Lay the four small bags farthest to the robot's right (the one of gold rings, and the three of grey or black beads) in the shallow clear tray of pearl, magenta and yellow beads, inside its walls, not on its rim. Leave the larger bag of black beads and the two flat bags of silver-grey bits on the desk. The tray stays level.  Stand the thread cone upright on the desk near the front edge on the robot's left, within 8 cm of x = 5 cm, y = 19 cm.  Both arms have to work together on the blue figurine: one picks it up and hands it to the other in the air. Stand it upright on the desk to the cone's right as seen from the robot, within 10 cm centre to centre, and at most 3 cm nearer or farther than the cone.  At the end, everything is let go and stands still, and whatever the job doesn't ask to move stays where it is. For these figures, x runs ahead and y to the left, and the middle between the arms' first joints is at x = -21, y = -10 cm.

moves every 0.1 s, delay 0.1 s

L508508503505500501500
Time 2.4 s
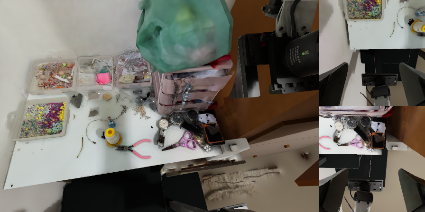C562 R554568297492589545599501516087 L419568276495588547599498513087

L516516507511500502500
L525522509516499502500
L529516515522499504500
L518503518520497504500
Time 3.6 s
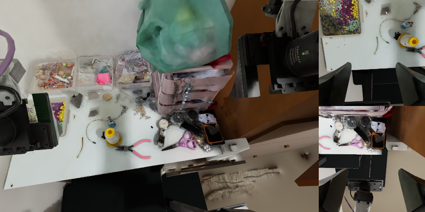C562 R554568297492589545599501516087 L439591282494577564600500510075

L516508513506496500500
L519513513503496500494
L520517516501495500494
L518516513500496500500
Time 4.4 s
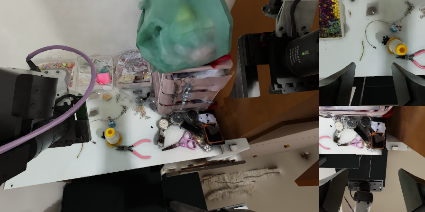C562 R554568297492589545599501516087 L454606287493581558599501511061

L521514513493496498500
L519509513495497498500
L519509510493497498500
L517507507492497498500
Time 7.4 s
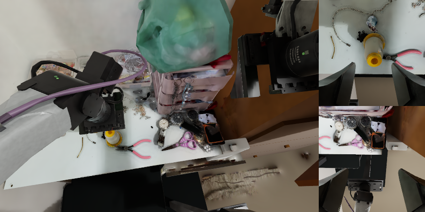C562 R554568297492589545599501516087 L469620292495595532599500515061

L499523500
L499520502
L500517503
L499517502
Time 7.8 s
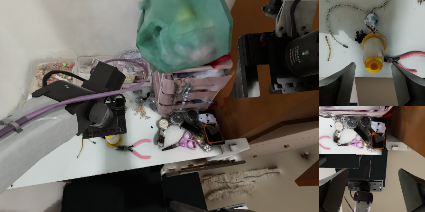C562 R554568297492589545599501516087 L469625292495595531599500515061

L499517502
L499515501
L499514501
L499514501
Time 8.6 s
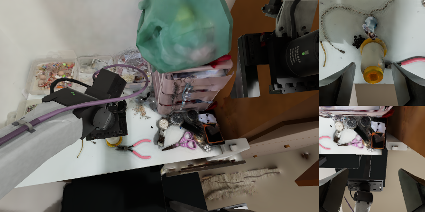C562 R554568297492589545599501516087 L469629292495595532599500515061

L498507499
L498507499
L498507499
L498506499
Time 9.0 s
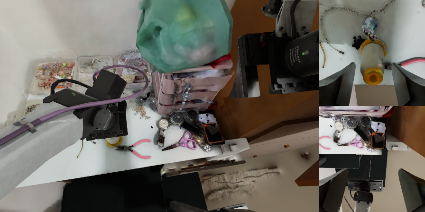C562 R554568297492589545599501516087 L469630292495595532599500515061

L499503500
hold
hold
hold
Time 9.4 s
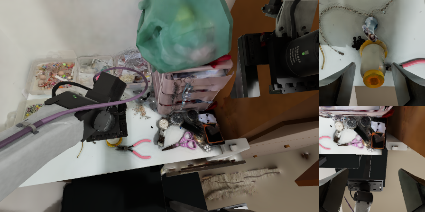C562 R554568297492589545599501516087 L469631292495595532599500515061

hold
hold
L499500500500501500460
L499500500500501500460
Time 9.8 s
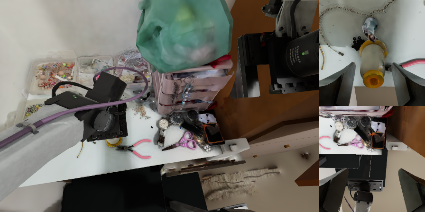C562 R554568297492589545599501516087 L469631292495595532599500515053

L499500500500501500472
L499500500500500500486
L499500500500500500486
L499500500500500500486
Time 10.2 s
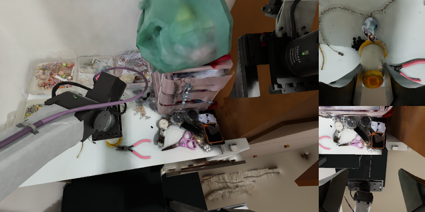C562 R554568297492589545599501516087 L469631292495595532599500515032

L499494500
L499488500
L500482499
L500476500
L501476501
L501479503
L501482502
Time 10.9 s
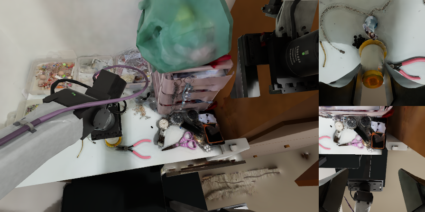C562 R554568297492589545599501516087 L469630292495595531599500515032

L500483502
L501483503
L501483504503500499490
L501484504503501499490
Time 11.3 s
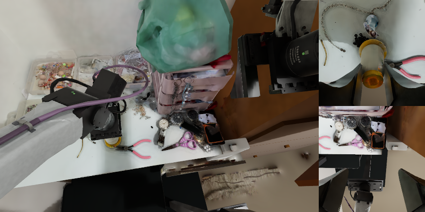C562 R554568297492589545599501516087 L469629291495595531599501515032

L501488502
L500494500
hold
hold
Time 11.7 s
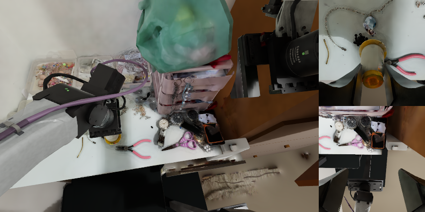C562 R554568297492589545599501516087 L469625292496594533599499515032

hold
hold
hold
L488501493500498500490
L476501486500497500490
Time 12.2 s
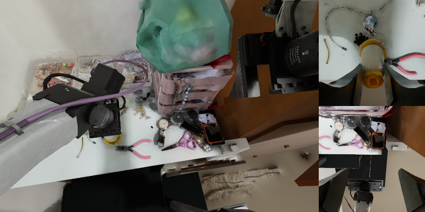C562 R554568297492589545599501516087 L469625292496594533599499514032

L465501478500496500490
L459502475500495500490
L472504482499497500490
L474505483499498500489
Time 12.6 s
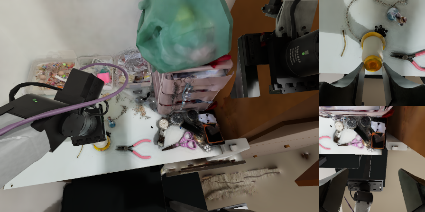C562 R554568297492589545599501516087 L458623286493594534598500520024

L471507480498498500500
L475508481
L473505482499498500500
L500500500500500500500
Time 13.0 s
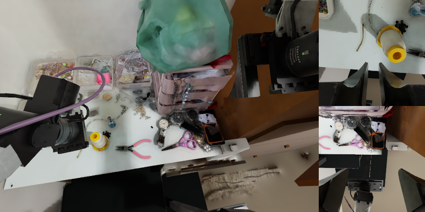C562 R554568297492589545599501516087 L449622281492594534597500523018

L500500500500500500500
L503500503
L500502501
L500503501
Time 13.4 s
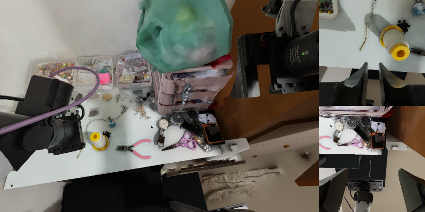C562 R554568297492589545599501516087 L448621281492593535597500523018

L504494504
L507485507499501500500
L513485512498502500536
L517494511496503500536
L516506507493503500522
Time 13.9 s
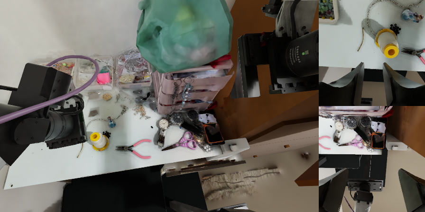C562 R554568297492589545599501516087 L451615285493592539598498521042

L511511502493502500500
L509511502494501500508
L510510504496501500508
L511511505496501500505
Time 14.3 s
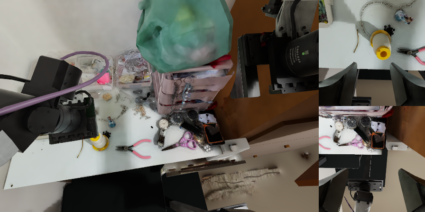C562 R554568297492589545599501516087 L454615287494593536598499518060

L511511505496501500500
L510511506496500500500
L510511506496500500500
L509511505497500499500
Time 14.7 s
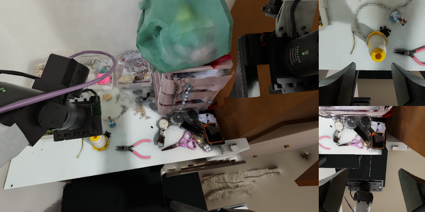C562 R554568297492589545599501516087 L456615288495593535599500515060

L506510502497499499500
L505509501497499499500
L505509501497499499500
L505509501497499499500
L505509501497499499500
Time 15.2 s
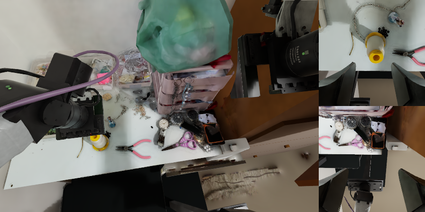C562 R554568297492589545599501516087 L457616289495594535599500515060

L504508501
L503505500
L502501501
hold
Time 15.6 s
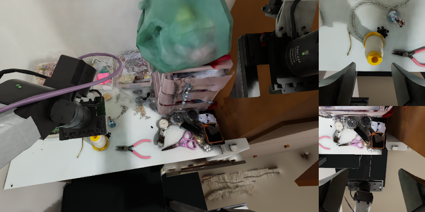C562 R554568297492589545599501516087 L457618289495595532599500516060

hold
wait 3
L500508500
L500516500
L500523500
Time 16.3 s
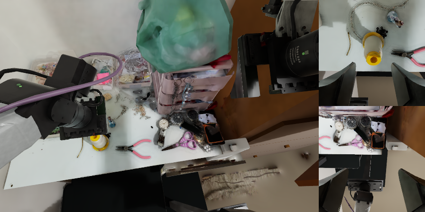C562 R554568297492589545599501516087 L458618289495595532599500516060

L499528499
L499523499
L500519501
L500516502
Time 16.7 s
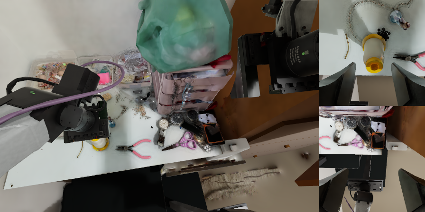C562 R554568297492589545599501516087 L458624289495595531599500516060

L500517500
L499517499
L499514499
L499514499
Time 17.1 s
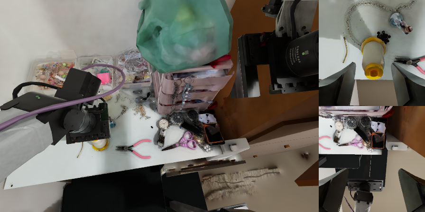C562 R554568297492589545599501516087 L458627289495595532599500516060

L499515499
L499515498
L499512498
L499509498
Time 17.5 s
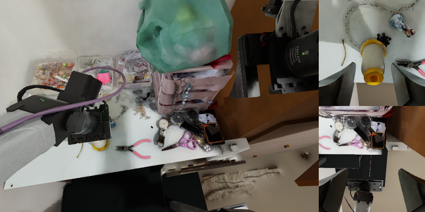C562 R554568297492589545599501516087 L458630289495595532599500516060

L499508498
L499508497
L499508497
L499506497
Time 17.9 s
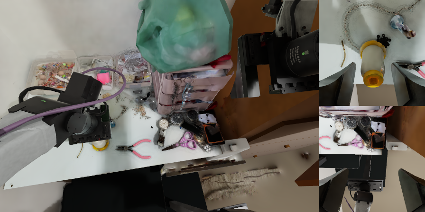C562 R554568297492589545599501516087 L458631289495595532599500516060

L499503499
hold
hold
hold
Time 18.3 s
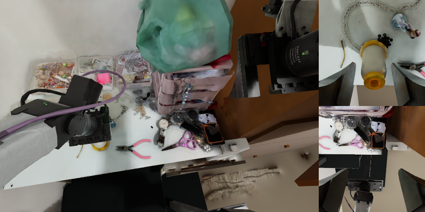C562 R554568297492589545599501516087 L458632289495595532599500516060

hold
hold
L499499500500500501460
L500499500500500501460
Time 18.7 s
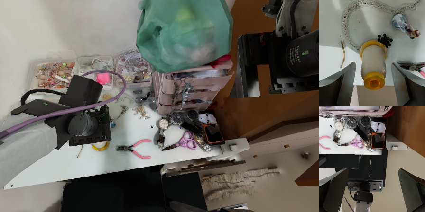C562 R554568297492589545599501516087 L458632289495595532599500516045

L500499500500500501473
L499499500500500501487
L499499500500500501487
L500499500500500500487
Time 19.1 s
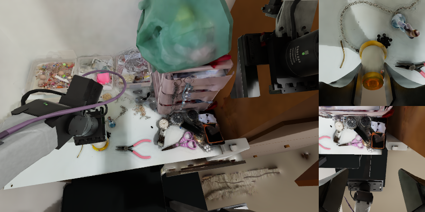C562 R554568297492589545599501516087 L458632289495595532599499516031

L500493500
L500487500
L500481500
L500475502
L501478503
L500482502
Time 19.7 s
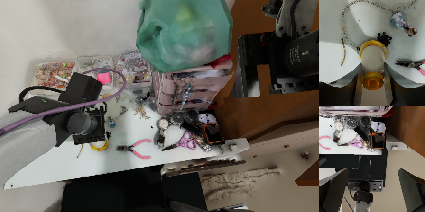C562 R554568297492589545599501516087 L458629289495595531599500516031

L500486501
L500486502
L501486503
L501486504
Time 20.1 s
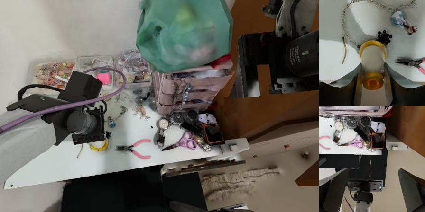C562 R554568297492589545599501516087 L458629288495595530599500516031

L501487504503500500490
L501490503
L500495501
hold
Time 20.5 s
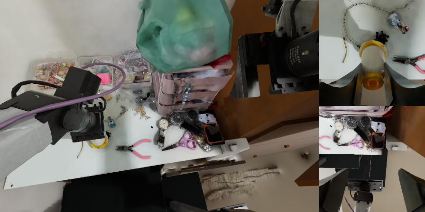C562 R554568297492589545599501516087 L458626289496595532599499515031

hold
hold
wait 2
L488500493500498500490
L477500485500496500490
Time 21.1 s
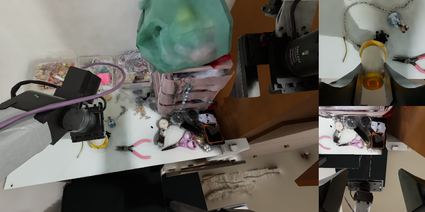C562 R554568297492589545599501516087 L458625289496595532599499515031

L467500477500495500490
L460503472499495501490
L460505470498496500490
L462506469497497500490
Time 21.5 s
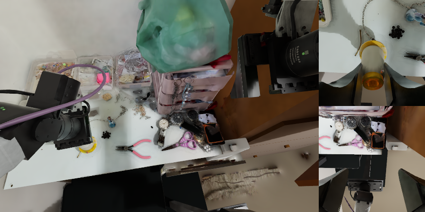C562 R554568297492589545599501516087 L449623284493593535597499522031

L464508469496497500490
L467509469496498499490
L479510476496500498490
L483512477496500497490
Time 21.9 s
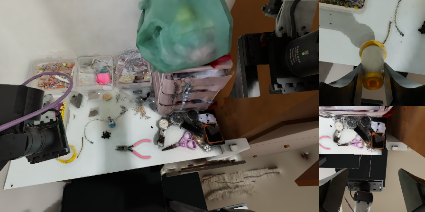C562 R554568297492589545599501516087 L436622276488593534595501530031

L486513480497500497490
L485515480497499497490
L489512485498500497490
L495515490498502497490
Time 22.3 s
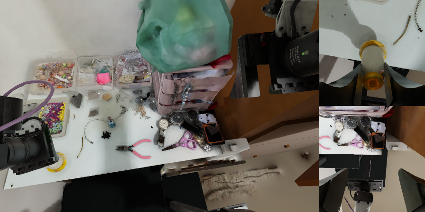C562 R554568297492589545599501516087 L430624270487594532594502534031

L499517494498503497490
L501519496499502497490
L500518499500502497490
L500515501501501497490
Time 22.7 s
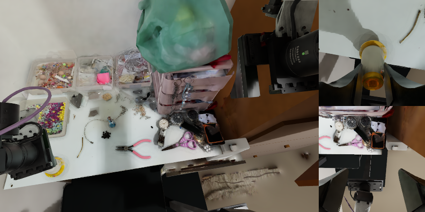C562 R554568297492589545599501516087 L429626268487594530594502533031

L500515501501501497490
L501516502501501497490
L502518501500502497490
L502515501500502497490
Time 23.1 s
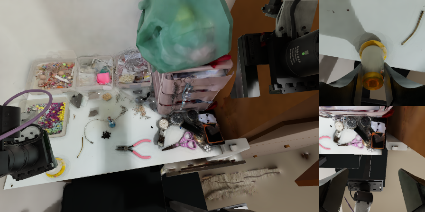C562 R554568297492589545599501516087 L428629268487594531594502534031

L502513501500502497490
L502512500499501497490
L502512500499501497490
L502512499498501497532
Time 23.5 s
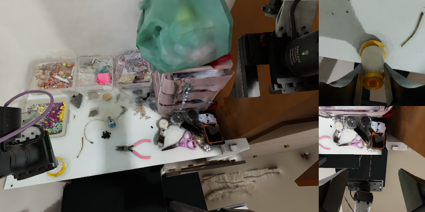C562 R554568297492589545599501516087 L428629268487594532594502533031

L502512499498501497532
L502510499498501497524
L501507499
L501503500
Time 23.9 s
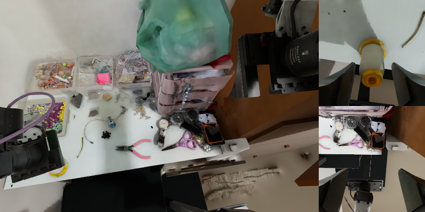C562 R554568297492589545599501516087 L429631268489595531594500533062

hold
hold
hold
hold
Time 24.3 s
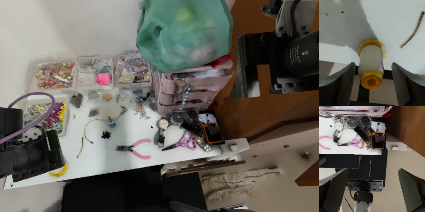C562 R554568297492589545599501516087 L429632268490595531595499532062

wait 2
R493506498504497502500 L500485499
R486513496508493504500 L500470499
R486510496509493505500 L500469500
R478508499515490507500 L504461504500498500500
R471510502520487509500 L508458504498495498500
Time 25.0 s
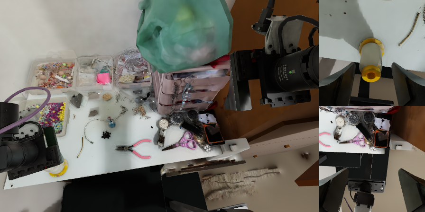C562 R552574294487587547598504519087 L429626270490595531595499532062

R464519499521484511492 L515459510496490496500
R461518501523482513492 L522467514493485494500
R471505509521486510495 L519484506492487495500
R470504510521486510492 L520490505490484495496
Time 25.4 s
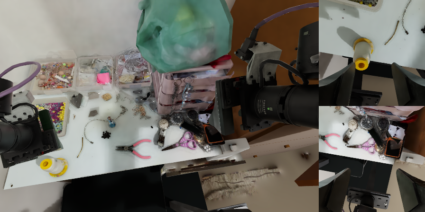C562 R544584289475580554595509531080 L432616276492595530592496538062

R467507509521485511493 L521490508490481494500
R471507505517487510495 L518489511493484496500
R469506504518486510492 L520491512493483495494
R466505505520485511492 L522493512491481494494
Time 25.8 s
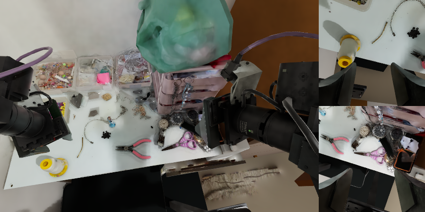C562 R536591288462571560590512543071 L438615280494598521586494551058

R471506503516487510495 L520493511493484495500
R470505502516486510492 L523496513492483494494
R467505504518485511492 L526496512491482493495
R470504501516487510495 L522495511493485494500
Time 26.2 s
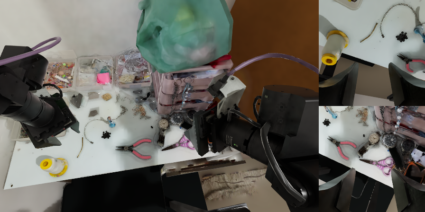C562 R529598287450561562583512555060 L443616286496599514577494563050

R469505500516486511492 L524498511492484493495
R466503501518485512492 L526499511490482493495
R471501501515487510495 L523498511492485494500
R468502499515485511500 L525501511491484493500
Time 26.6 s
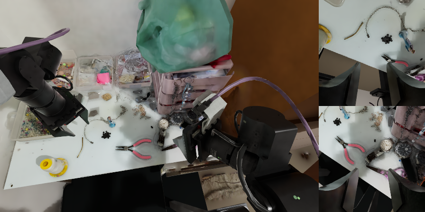C562 R521606284438552559574512566051 L449617293501600509567493574045

R467500501517485512500 L526501510490482493500
R471500499515486510500 L523500510491485494500
R472499498515486510500 L523502509491486494500
R473493502516487510500 L522501505491486494500
